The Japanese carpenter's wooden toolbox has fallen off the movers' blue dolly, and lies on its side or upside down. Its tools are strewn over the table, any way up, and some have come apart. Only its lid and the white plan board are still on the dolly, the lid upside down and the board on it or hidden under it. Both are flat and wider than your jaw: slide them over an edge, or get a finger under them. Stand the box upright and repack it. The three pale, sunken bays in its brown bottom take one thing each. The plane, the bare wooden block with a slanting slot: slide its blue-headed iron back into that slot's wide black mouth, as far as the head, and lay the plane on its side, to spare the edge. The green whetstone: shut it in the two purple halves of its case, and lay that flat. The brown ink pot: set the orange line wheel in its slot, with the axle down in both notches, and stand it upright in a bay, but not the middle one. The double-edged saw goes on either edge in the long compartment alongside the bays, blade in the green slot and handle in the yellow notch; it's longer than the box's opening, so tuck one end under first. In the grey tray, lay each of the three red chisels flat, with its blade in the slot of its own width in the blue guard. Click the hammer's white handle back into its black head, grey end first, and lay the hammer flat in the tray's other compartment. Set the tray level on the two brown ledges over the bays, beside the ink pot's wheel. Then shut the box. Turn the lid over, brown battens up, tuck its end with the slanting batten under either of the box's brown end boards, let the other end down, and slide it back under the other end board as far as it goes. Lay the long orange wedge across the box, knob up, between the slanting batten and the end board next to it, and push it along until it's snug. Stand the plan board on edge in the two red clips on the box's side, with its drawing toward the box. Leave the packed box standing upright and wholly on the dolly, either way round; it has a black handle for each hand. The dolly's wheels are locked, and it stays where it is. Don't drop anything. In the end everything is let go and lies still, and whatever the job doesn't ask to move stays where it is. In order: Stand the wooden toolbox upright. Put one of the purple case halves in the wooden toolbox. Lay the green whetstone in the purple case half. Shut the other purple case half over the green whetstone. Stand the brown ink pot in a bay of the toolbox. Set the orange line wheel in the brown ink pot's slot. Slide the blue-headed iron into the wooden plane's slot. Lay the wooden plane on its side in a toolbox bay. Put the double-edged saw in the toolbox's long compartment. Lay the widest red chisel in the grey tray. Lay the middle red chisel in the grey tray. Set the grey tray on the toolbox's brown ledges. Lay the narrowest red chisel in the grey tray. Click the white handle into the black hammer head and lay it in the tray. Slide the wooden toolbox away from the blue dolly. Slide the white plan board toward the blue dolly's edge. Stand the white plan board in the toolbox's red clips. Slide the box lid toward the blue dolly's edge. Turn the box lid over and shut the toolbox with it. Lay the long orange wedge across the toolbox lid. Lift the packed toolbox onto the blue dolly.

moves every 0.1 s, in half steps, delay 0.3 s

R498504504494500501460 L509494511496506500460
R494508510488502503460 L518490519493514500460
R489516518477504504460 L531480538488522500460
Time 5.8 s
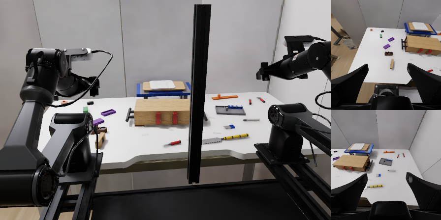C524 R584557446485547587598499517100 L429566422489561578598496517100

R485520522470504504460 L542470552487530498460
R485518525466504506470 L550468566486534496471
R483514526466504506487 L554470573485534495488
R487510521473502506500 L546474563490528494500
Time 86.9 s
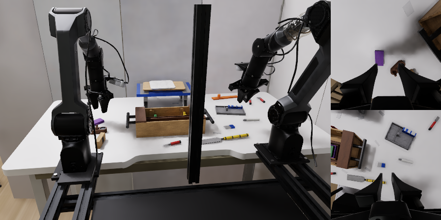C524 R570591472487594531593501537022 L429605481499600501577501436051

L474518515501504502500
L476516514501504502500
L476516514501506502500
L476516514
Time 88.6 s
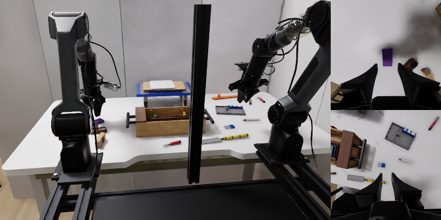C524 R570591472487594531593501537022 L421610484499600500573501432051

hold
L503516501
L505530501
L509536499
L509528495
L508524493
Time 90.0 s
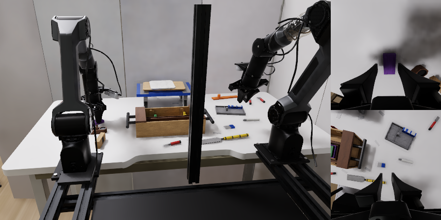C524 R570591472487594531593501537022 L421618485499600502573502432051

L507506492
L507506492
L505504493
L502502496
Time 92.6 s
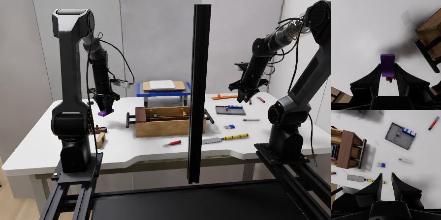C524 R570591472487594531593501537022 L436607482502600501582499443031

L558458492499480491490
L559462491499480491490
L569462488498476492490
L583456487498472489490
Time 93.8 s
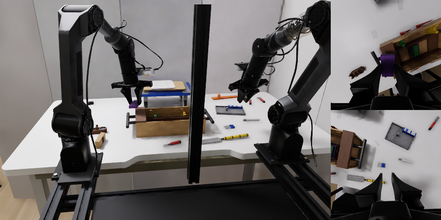C524 R570591472487594531593501537022 L467596476512599500597488477031

L567502491492480491490
L565502492492478491490
L575502494494476490490
L588504493493472488490
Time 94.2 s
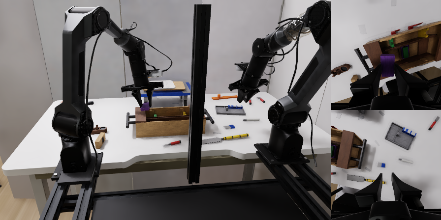C524 R570591472487594531593501537022 L478597473515599496598485489031

L570500497495480491490
L557514499495482491490
L549524501496484493490
L548530500498484492490
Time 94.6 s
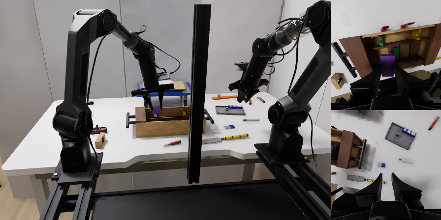C524 R570591472487594531593501537022 L489599470519598493598482502031

L542522501498488492490
L528520505500492493490
L515520505500494496490
L507520505
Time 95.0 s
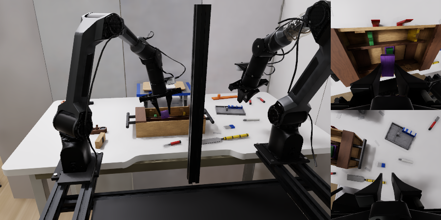C524 R570591472487594531593501537022 L496604469521597492597480510031

L505518501
L505516501
L505514501
L504514502
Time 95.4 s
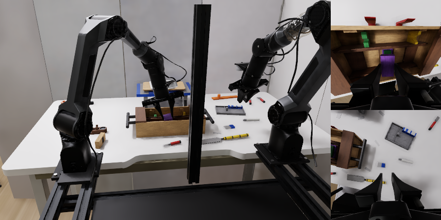C524 R570591472487594531593501537022 L498608469522597492597479513031

L504512502
L504506502
L504502502
L504498502
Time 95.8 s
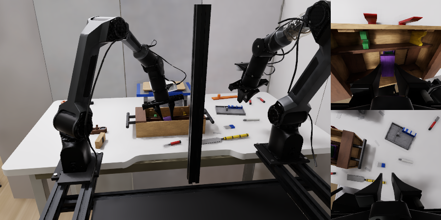C524 R570591472487594531593501537022 L498611469522597492597479514031

L504498502
L504498502
L504498502
L504498502
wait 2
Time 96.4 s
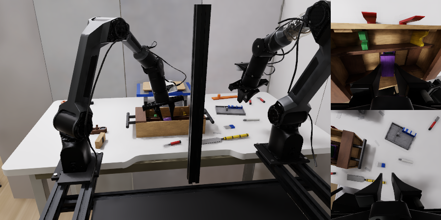C524 R570591472487594531593501537022 L498612469523597492597478514031

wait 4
L502502503500506500490
L503504505500512500490
L503506505500510500490
L501506502498506501490
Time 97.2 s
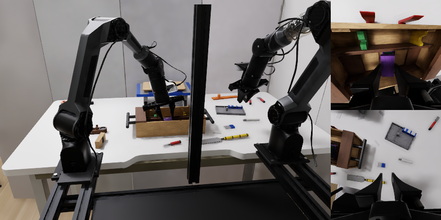C524 R570591472487594531593501537022 L499612469523597492597478513031

L500504500
L499504498
L501502497
L501502497
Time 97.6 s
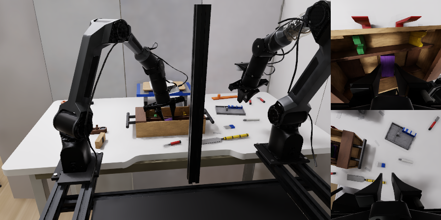C524 R570591472487594531593501537022 L499614470523597492597478509031

L503502494
L505502493
L503502494
L505502493
L507504492
L507504492
L505506493503502510490
L503506494506502522490
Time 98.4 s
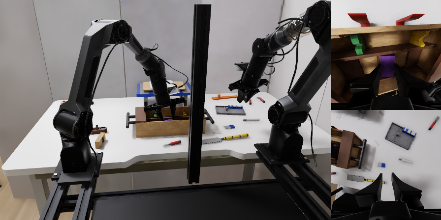C524 R570591472487594531593501537022 L500614470523597491597478509031

L502506496509502532490
L498508497512502537490
L495508499509502532490
L493506500508500526490
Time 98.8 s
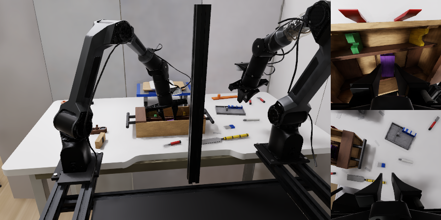C524 R570591472487594531593501537022 L501615470518598494598483508031

L493504500503500517490
L493502500502500511490
L493502500500500507490
L493502500
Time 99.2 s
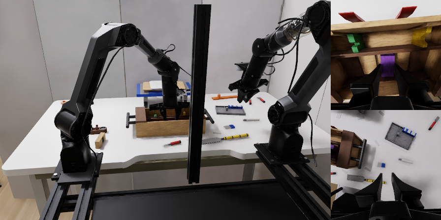C524 R570591472487594531593501537022 L501616470503600499600497506031

L493502500
L495502499
L495502499
L494500497
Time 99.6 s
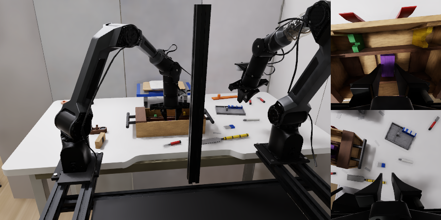C524 R570591472487594531593501537022 L501616470501600500600499506031

L495500499
L496500498
hold
L499500498500500500514
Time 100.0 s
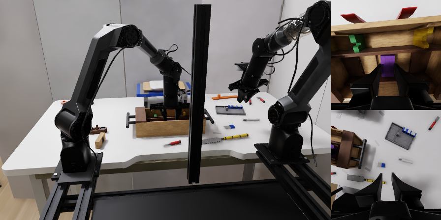C524 R570591472487594531593501537022 L501616470499600500600501506031

L499500498500500500506
hold
hold
hold
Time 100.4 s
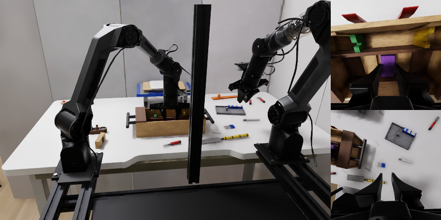C524 R570591472487594531593501537022 L501616470499600500600501506036

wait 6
L501494502
L500490500
L500484500
L500480500
L503470501
L503464501
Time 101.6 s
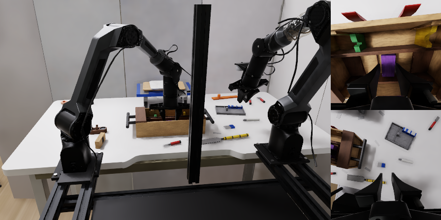C524 R570591472487594531593501537022 L500616470498600499600502506037

L504450502
L505440504
L506454506
L505472504
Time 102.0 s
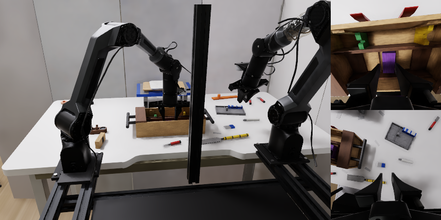C524 R570591472487594531593501537022 L500613469498600499600502506037

L505486504
L505488504
L505488504
L505490504
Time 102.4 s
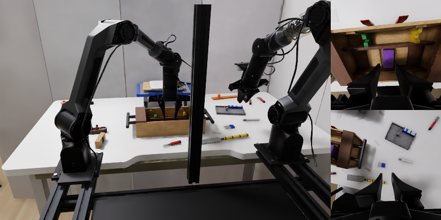C524 R570591472487594531593501537022 L500608469498600499600502506037

L505490504
L504494502
L503496501
hold
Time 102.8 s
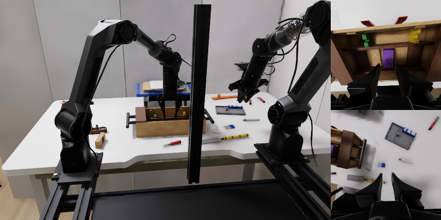C524 R570591472487594531593501537022 L500607470498600499600502506037

hold
hold
L488494500500490500511
L475488501500482500511
L457480497500472500505
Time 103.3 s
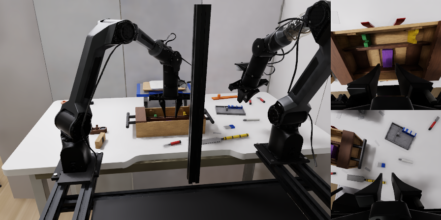C524 R570591472487594531593501537022 L500606470499600499600501506037

L442478496498466501500
L430474494497458502500
L424470493497452502500
L419468492497448502500
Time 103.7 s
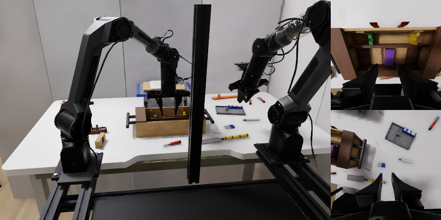C524 R570591472487594531593501537022 L497603470500600501599500515047

L419468492498448501500
L419468492498448501500
L421468491497450502500
L420468489497450502500
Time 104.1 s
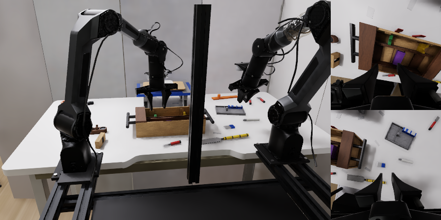C524 R570591472487594531593501537022 L486596469500600500591500540047

L420472489497450502500
L420484489497448502500
L421496491497448502500
L421518491497448502500
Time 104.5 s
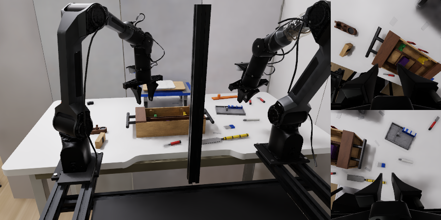C524 R570591472487594531593501537022 L474589468500600501576499565047

L421532491497450502500
L422546492498450501500
L423552499502450499500
L425554502502450499500
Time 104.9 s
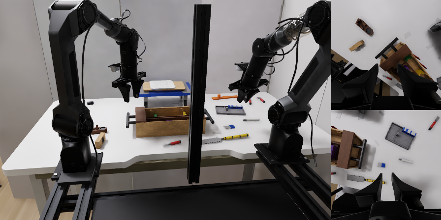C524 R570591472487594531593501537022 L461588466499600499554501584047

L425554502502450499500
L452538500502466499500
L451542499502466499500
L448546498500464500500
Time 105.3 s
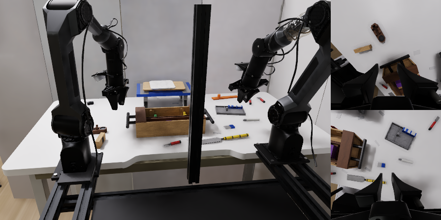C524 R570591472487594531593501537022 L448595464499600498529502596047

L454542497500468500500
L459540496498472501500
L463538496498474501500
L463536496497476499500
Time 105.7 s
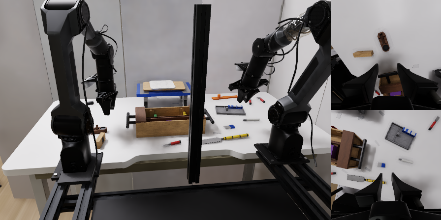C524 R570591472487594531593501537022 L440600464500600499509501600047

L467534496497478499500
L477526497498486501500
L481524495500488500500
L483522494500488500500
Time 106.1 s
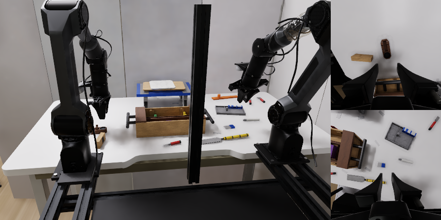C524 R570591472487594531593501537022 L435604464500600499495501600047

L481524495497488499500
L483524494497488499500
L483524494497488499500
L484522496498490501500
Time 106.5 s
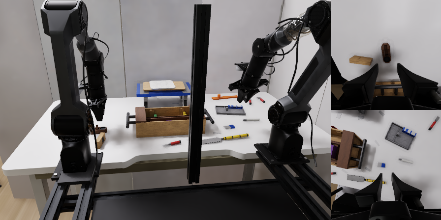C524 R570591472487594531593501537022 L432606464500600499489501599047

L488520495497492499500
L493518495
L494516494
L497514495
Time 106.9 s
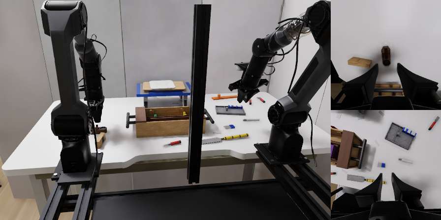C524 R570591472487594531593501537022 L430607464500600499484501599047

L497514495
L497514495
L497512495
L498506497
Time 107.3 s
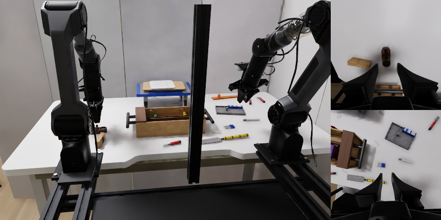C524 R570591472487594531593501537022 L429608464500600499482501598047

hold
hold
hold
L501518497
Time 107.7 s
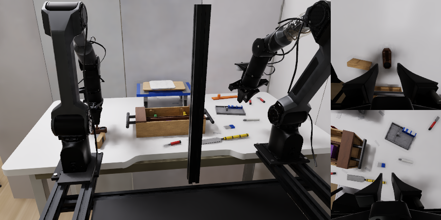C524 R570591472487594531593501537022 L429609463500600498482502598047

L501532497500498500500
L502536496
L502524499
L501518502
L501518502
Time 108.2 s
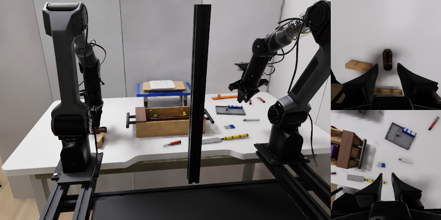C524 R570591472487594531593501537022 L429613463500600498482502598047

L501518502
L503518501
L503518501
L503518501
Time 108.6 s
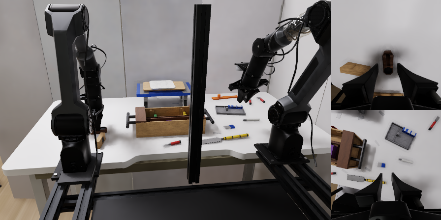C524 R570591472487594531593501537022 L429616463500600498482502598047

L500514500
L501508502
hold
hold
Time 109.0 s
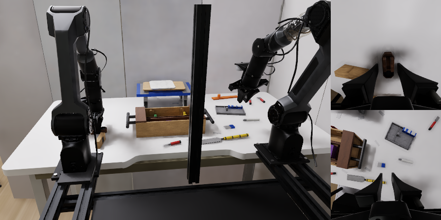C524 R570591472487594531593501537022 L429619463500600498482502598047

hold
hold
L502500499500498500460
L502500499500498500460
L500500500500498500468
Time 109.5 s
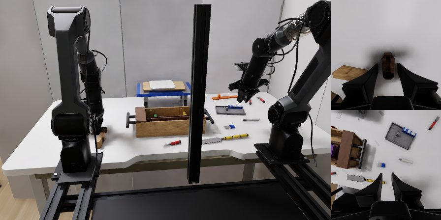C524 R570591472487594531593501537022 L429620463500600498482502598047

L500500500500500500473
L500500500500500500473
L500500500500500500473
hold
